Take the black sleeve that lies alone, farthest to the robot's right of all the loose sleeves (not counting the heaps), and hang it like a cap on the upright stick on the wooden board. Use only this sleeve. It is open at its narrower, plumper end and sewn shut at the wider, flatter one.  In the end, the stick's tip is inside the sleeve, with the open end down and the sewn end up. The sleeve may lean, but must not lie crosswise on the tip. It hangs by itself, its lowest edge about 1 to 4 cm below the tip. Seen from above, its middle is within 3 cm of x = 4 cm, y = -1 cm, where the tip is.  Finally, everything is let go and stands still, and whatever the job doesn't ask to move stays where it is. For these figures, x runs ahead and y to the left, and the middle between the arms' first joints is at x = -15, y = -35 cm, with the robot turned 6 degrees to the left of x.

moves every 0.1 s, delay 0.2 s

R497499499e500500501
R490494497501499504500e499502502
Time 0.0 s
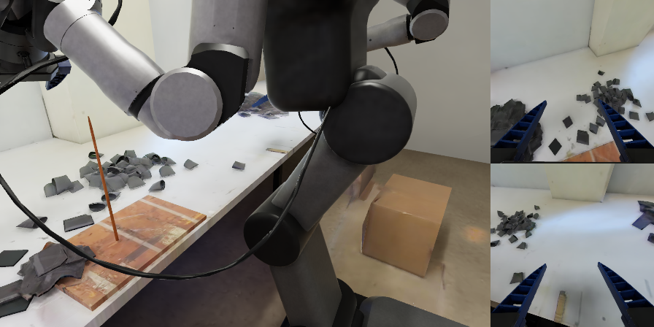C523 R510553505421558520526502597102e613485451 L391523391441557558572503570102e485519342

R479486494501498508500e498504504
R471483493501497510500e497506507
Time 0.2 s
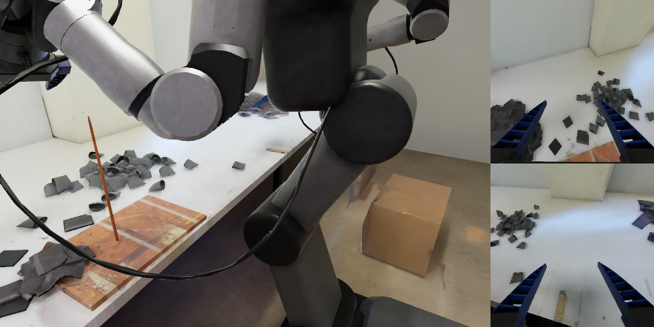C523 R509552504420557520525502597102e613485451 L391523391441557558572503570102e485519342

R464477491503497513500e495508510
R461472490503498515500e495508511
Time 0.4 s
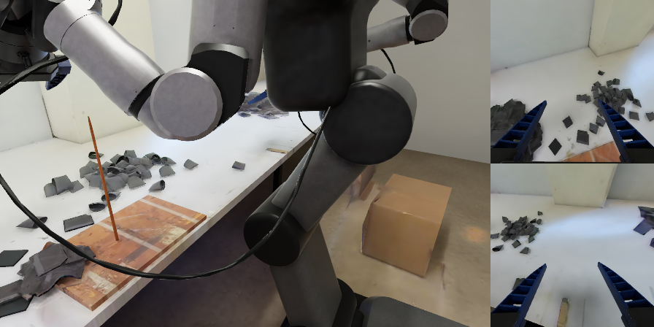C523 R504549503417552519524503597102e612486452 L391523391441557558572503570102e485519342

R461471489502499516500e494509512
R461469490502500516500e492511514
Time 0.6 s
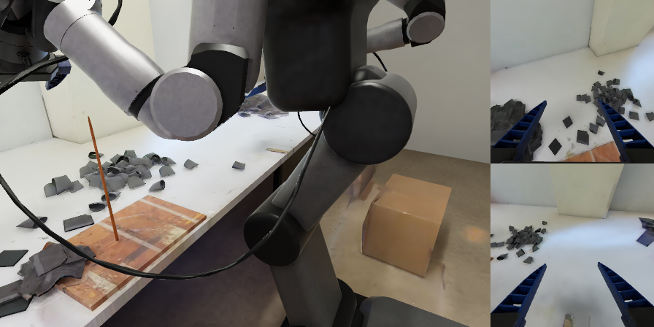C523 R497544502412543519522503597102e611487454 L391523391441557558572503570102e485519342

R464473492501502514500e491511515
R468478493500504511500e490511516
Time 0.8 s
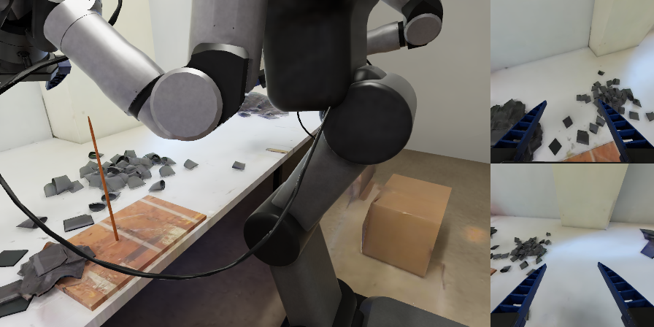C523 R489538500407532520522504598102e610489456 L391523391441557558572503570102e485519342

R472486493498505508500e489511517
R476495492497505504500e489511518
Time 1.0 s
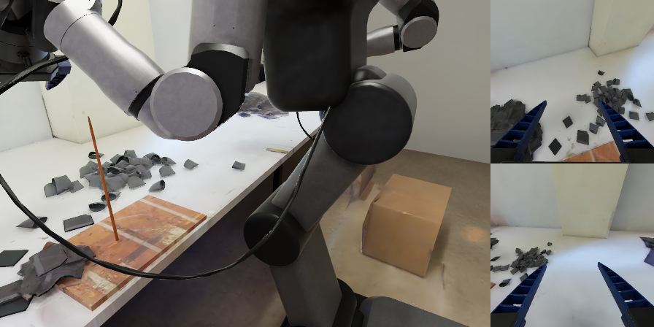C523 R483533499405523522524505597102e608491459 L391523391441557558572503570102e485519342

R481507490497505499500e488510518
R485518485496504495500e487510517
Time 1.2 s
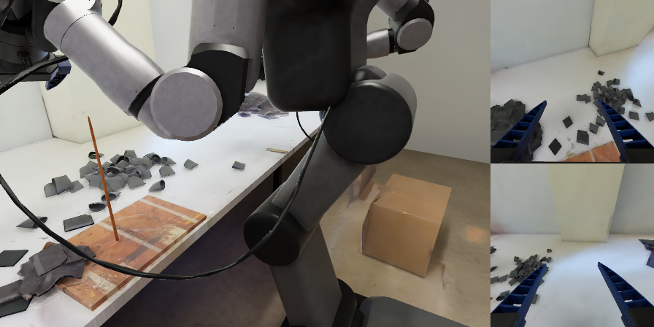C523 R478531498405519527528507596102e606493462 L391523391441557558572503570102e485519342

R490528480496503491500e487509518
R495537474496500486500e487508518
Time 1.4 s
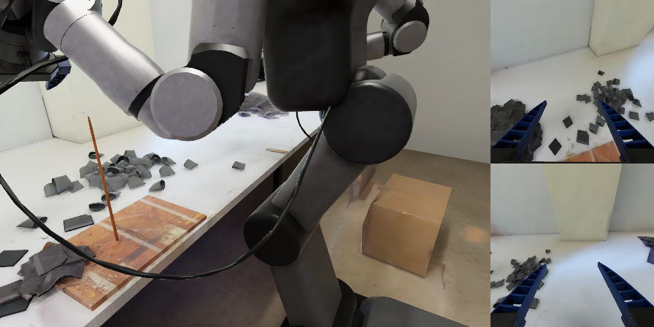C523 R475533497407522530533509594102e604495466 L391523391441557558572503570102e485519342

R501544466496496482500e487507517
R508546461496494480500e487506516
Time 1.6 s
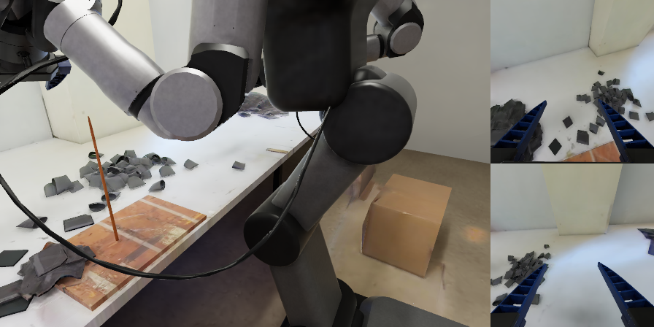C523 R473540493410530532536508593102e601497469 L391523391441557558572503570102e485519342

R515547457497491478500e488505516
R521546454497488478500e488504515
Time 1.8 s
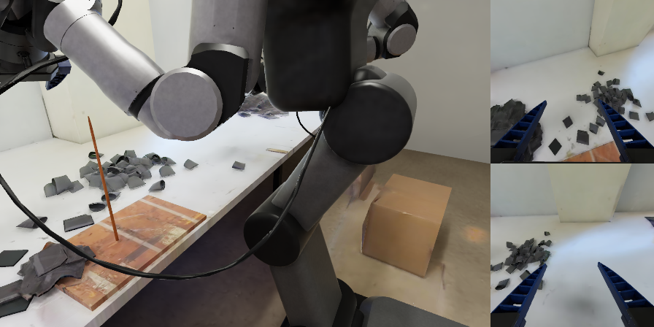C523 R475550486415544528534506594102e599498473 L391523391441557558572503570102e485519342

R526542455498487479500e489503514
R529537457498486479500e490503512
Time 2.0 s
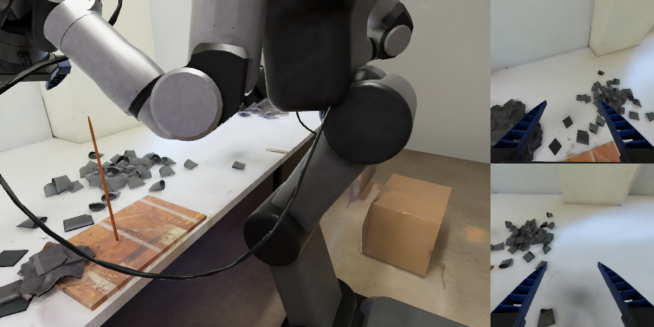C523 R479561477422558521528503596102e596499476 L391523391441557558572503570102e485519342

R531531460498485481500e491502511
R529523467499487485500e492501510
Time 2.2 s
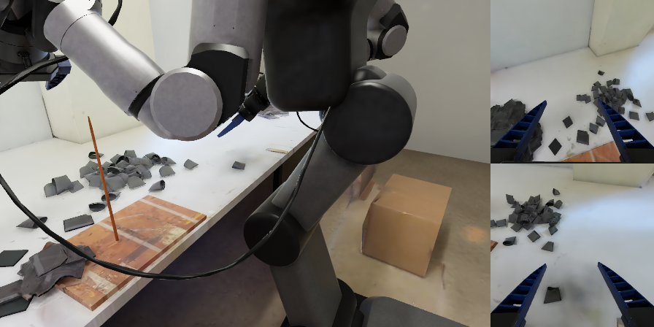C523 R485570468430570513519501598102e594499478 L391523391441557558572503570102e485519342

R527518474499489487500e494501508
R520512480499491491500e495501505
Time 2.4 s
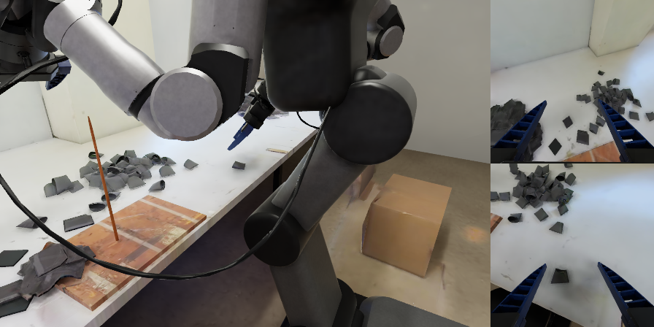C523 R492576460439579506509500600102e593500480 L391523391441557558572503570102e485519342

R510506489500494495500e497500503
R504502496500498498500e498501501
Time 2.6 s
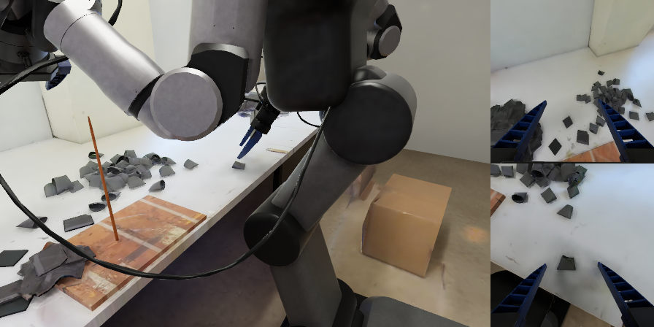C523 R497579455446584501502500600102e592500481 L391523391441557558572503570102e485519342

hold
hold
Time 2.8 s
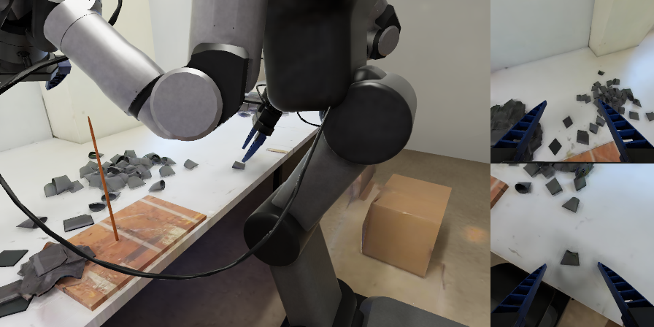C523 R499580454448586499499500600102e591500482 L391523391441557558572503570102e485519342

hold
hold
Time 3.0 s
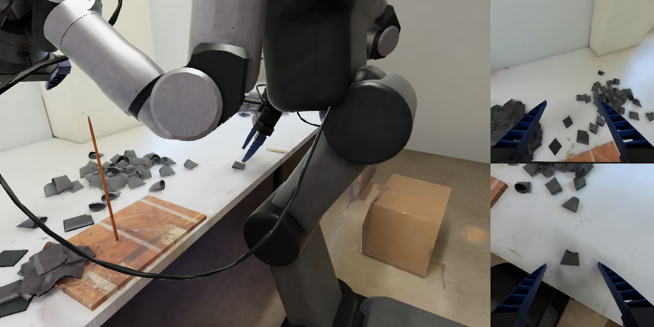C523 R499580454449586499499500600102e591500482 L391523391441557558572503570102e485519342

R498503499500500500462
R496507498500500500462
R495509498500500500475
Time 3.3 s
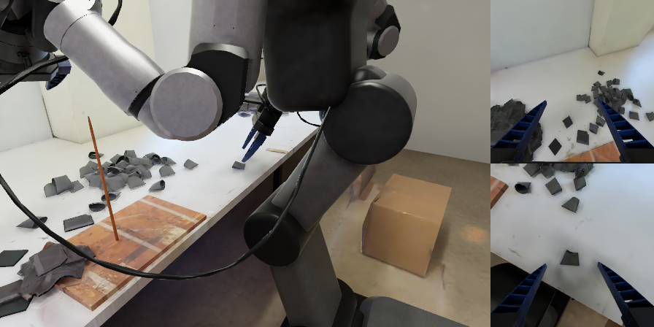C523 R499580454448586499499500600096e591500482 L391523391441557558572503570102e485519342

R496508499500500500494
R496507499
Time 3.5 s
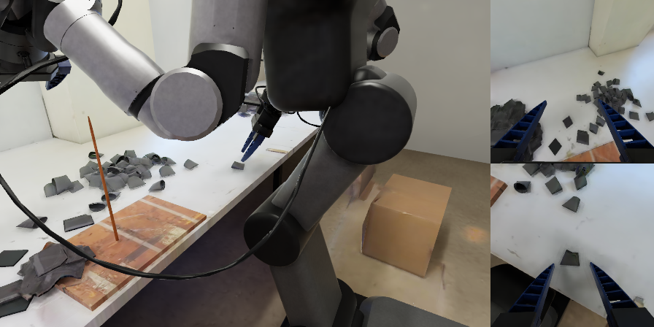C523 R498582453449586499499500600068e590501481 L391523391441557558572503570102e485519342

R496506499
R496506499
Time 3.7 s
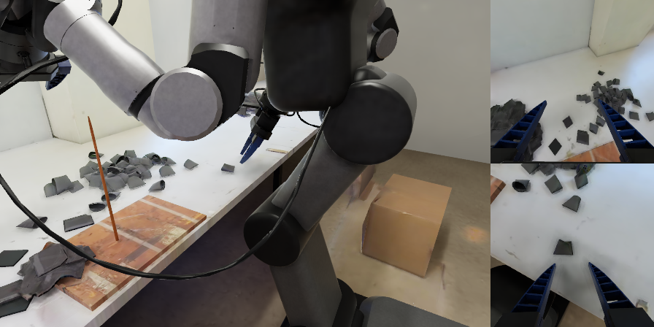C523 R497583453449586499499500600065e590502481 L391523391441557558572503570102e485519342

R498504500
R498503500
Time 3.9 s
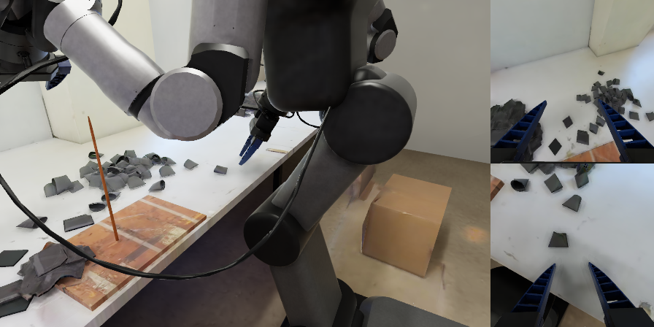C523 R497584453449586499499500600065e589502480 L391523391441557558572503570102e485519342

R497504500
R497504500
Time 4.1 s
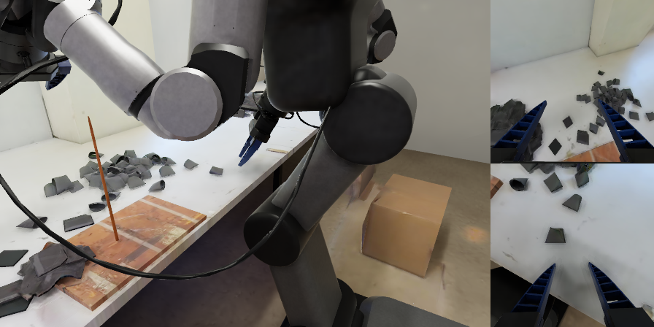C523 R496585453449586499499500600065e588503480 L391523391441557558572503570102e485519342

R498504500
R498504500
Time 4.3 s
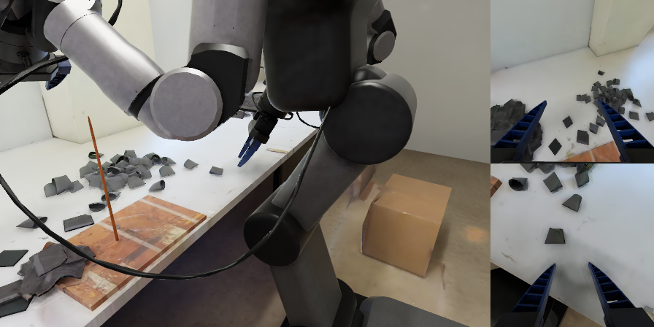C523 R496586453448586500499500600065e588503480 L391523391441557558572503570102e485519342

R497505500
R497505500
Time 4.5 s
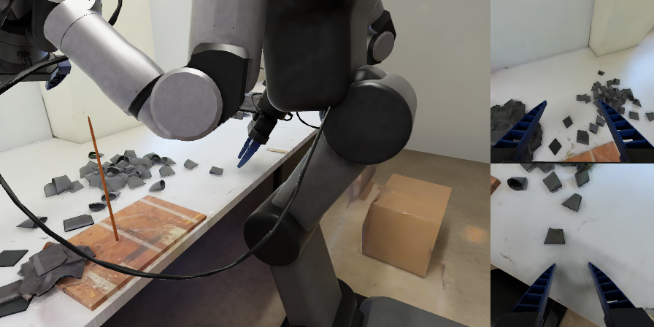C523 R495586453448586500499500600065e588504480 L391523391441557558572503570102e485519342

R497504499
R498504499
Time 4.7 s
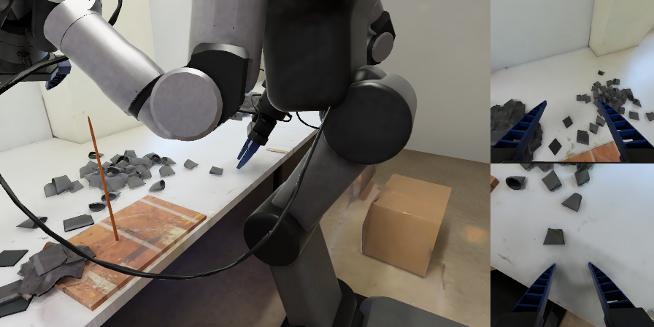C523 R495587453448586500499500600065e587504480 L391523391441557558572503570102e485519342

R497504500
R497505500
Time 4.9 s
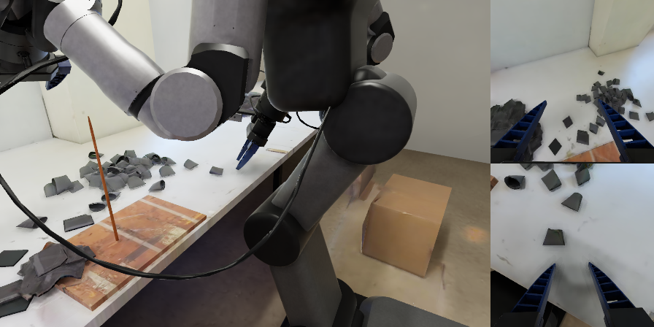C523 R494588453448586499499500600065e587504480 L391523391441557558572503570102e485519342

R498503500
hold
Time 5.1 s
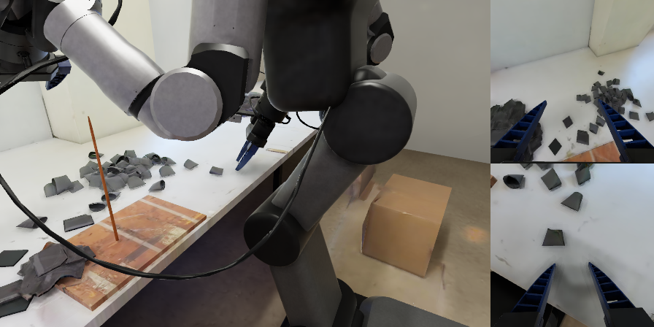C523 R494589453448586499499500600065e586505479 L391523391441557558572503570102e485519342

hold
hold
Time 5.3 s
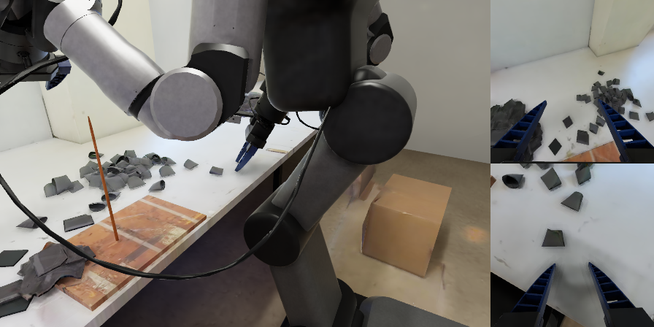C523 R494589453448586499499500600065e586505479 L391523391441557558572503570102e485519342

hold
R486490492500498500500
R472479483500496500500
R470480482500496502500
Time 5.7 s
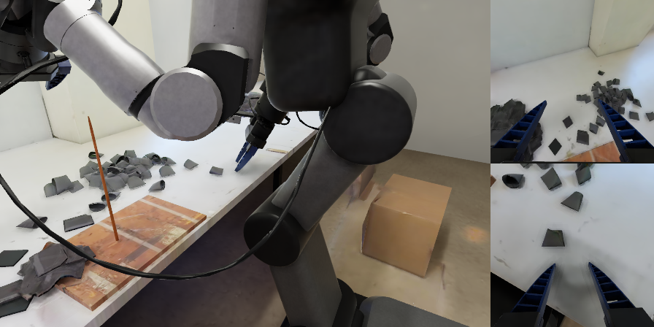C523 R493589452449586499499500600065e585506479 L391523391441557558572503570102e485519342

R481491488500497501500
R490498492
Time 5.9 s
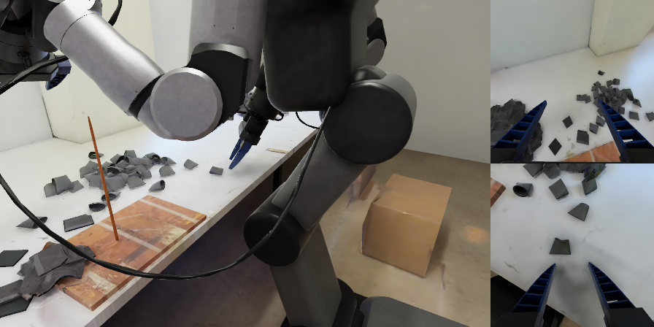C523 R488585449449586498496500600065e581508479 L391523391441557558572503570102e485519342

R491499493500499500500
R492499493
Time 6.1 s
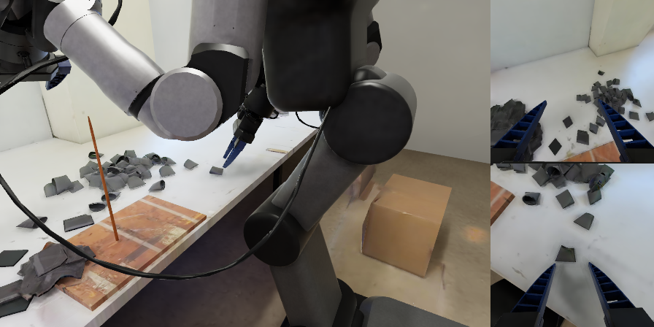C523 R485583447449586497494500600065e578510478 L391523391441557558572503570102e485519342

R493500494500498500500
R493500494
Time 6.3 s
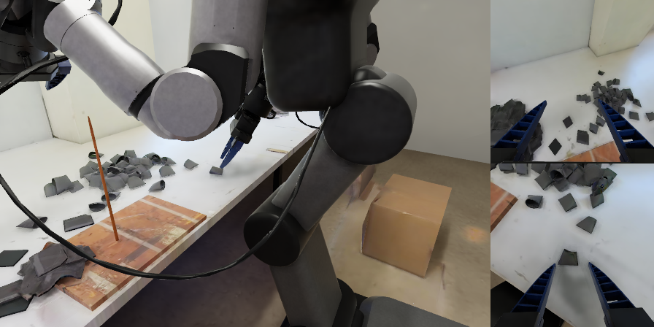C523 R483583445448586497494500600065e576511477 L391523391441557558572503570102e485519342

R495500496
R497502498
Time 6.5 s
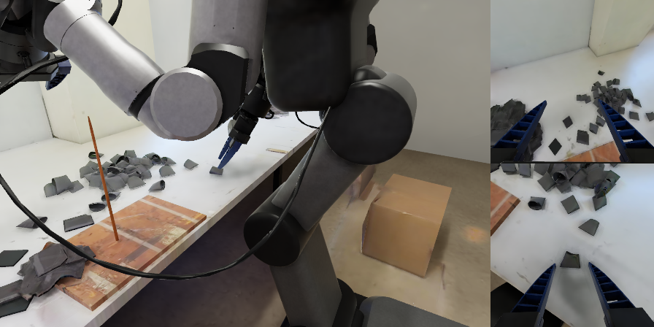C523 R481583444448586496492500600065e574511477 L391523391441557558572503570102e485519342

R498505500
R498505500
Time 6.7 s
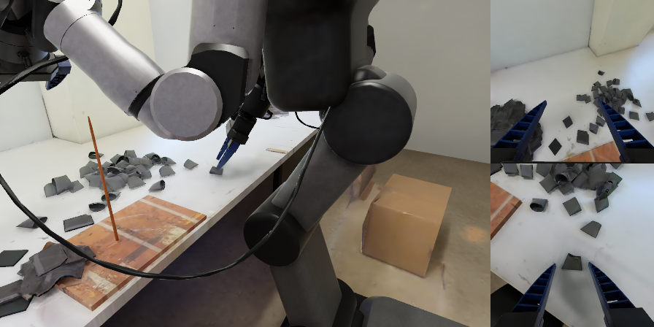C523 R480583443448586495492500600065e573512477 L391523391441557558572503570102e485519342

R497505500
R497504500
